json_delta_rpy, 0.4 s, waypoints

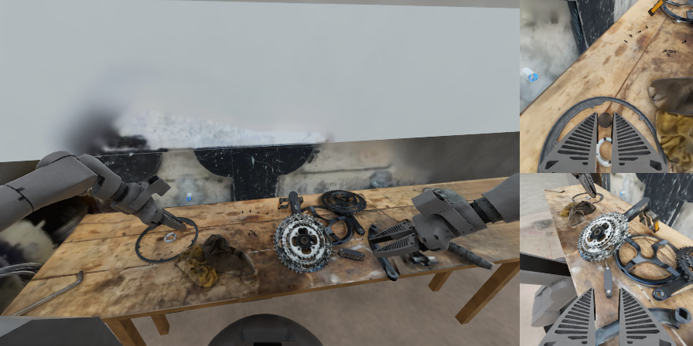R 190 -319 75, 21 67 -71, 95 -33 -3, 41. L 320 307 33, 35 -41 -84, -76 -66 0, 24. Base. Camera -233 22 570, 86 0 -50, 0 -100 0

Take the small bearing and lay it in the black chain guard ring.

{"right": {"position": {"x": -0.9, "y": -6.2, "z": -0.6}, "rotation": {"roll": -1.1, "pitch": -0.6, "yaw": 0.8}, "grip": 0.36}, "left": {"position": {"x": 0.4, "y": -0.4, "z": -6.2}, "grip": 0.15}}
